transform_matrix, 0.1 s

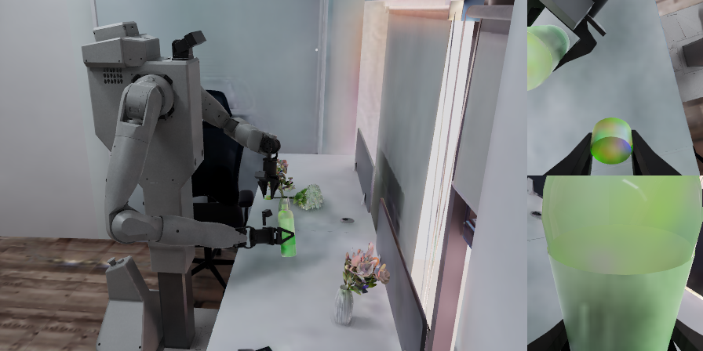R 508 -96 122, 88 45 -12, 46 -81 37, 59. L 418 19 237, -2 -32 -95, -95 30 -8, 29. Camera 571 -1757 980, -9 93 -34, 100 10 0
right matrix: -0.074 0.462 0.884 0.508 0.383 -0.805 0.453 -0.096 0.921 0.372 -0.117 0.122; gripper: 0.059
left matrix: -0.308 -0.951 -0.022 0.418 -0.901 0.299 -0.316 0.019 0.307 -0.077 -0.949 0.237; gripper: 0.029

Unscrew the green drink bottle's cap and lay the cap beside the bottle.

right matrix: -0.081 0.549 0.832 0.498 0.344 -0.768 0.540 -0.089 0.935 0.331 -0.126 0.120; gripper: 0.018
left matrix: -0.400 -0.916 -0.016 0.398 -0.883 0.390 -0.260 0.037 0.245 -0.090 -0.965 0.232; gripper: 0.000
